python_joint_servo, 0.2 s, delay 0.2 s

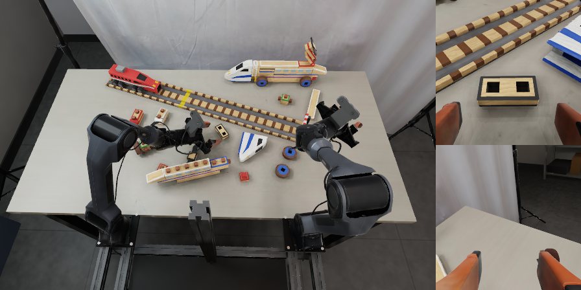R joints 2 81 -35 91 -56 -47, 311 -433 219, 55 -76 -34, -83 -54 -14, 51. L joints -29 118 -47 46 -41 -20, 358 5 44, 45 -74 -50, -86 -51 -1, 82. Camera -192 -49 903, 50 3 -86, 3 -100 -2
right.servo_j([0.028, 1.409, -0.606, 1.580, -0.969, -0.820])
right.gripper.move(0.051)
left.servo_j([-0.502, 2.065, -0.825, 0.804, -0.724, -0.354])
left.gripper.move(0.082)

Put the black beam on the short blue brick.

left.servo_j([-0.532, 2.139, -0.903, 0.762, -0.708, -0.346])
left.gripper.move(0.083)
